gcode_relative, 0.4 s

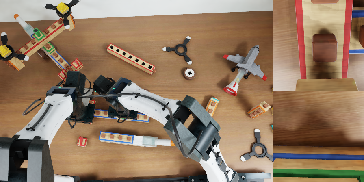R 269 66 39, 1 1 -100, -15 -99 -1, 63. L 257 213 60, 1 -1 -100, -15 -99 1, 31. Camera 30 27 893, 36 -1 -93, -5 -100 -1

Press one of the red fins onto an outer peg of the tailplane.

T1 G91 G1 X-0.6 Y-0.1 Z0.0 A-0.1 B0.0 C0.1 S22.4
T2 G91 G1 X-2.8 Y0.2 Z-8.0 A0.2 B2.1 C-0.2 S0.0
